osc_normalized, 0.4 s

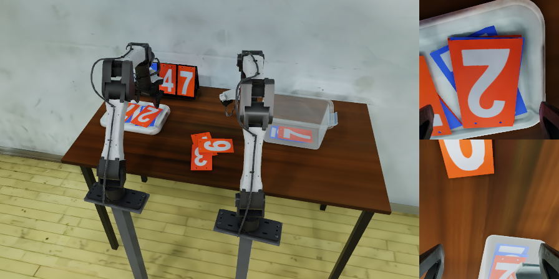R 392 -142 141, 4 1 -100, 98 21 4, 85. L 443 293 81, -1 0 -100, -19 -98 0, 96. Camera -619 -273 943, 71 19 -68, 26 -97 0

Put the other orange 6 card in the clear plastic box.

[-0.103, 0.213, -0.171, -0.014, 0.041, 0.049, -0.76, 0.000, 0.000, 0.000, 0.000, 0.000, 0.000, -0.97]
